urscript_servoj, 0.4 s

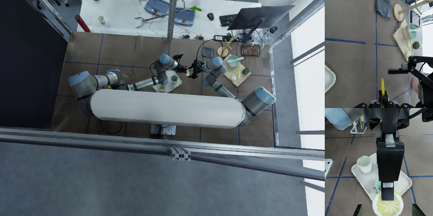R joints 52 -72 100 -37 143 -7, 460 -205 250, -3 65 -76, 100 1 -4, 87. L joints -34 -149 -73 -139 -123 -89, 462 -178 259, -1 -70 -71, -1 -71 70, 4. Camera -145 16 1581, 18 1 -98, 6 -100 1
servoj([0.8996, -1.2532, 1.7375, -0.6466, 2.4901, -0.1183]) # right
rq_move(1) # right
servoj([-0.5887, -2.6075, -1.2721, -2.4275, -2.1444, -1.5583]) # left
rq_move(242) # left

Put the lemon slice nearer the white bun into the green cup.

servoj([0.9611, -1.2732, 1.7953, -0.6972, 2.5490, -0.1356]) # right
rq_move(0) # right
servoj([-0.5887, -2.6075, -1.2721, -2.4275, -2.1428, -1.5583]) # left
rq_move(254) # left
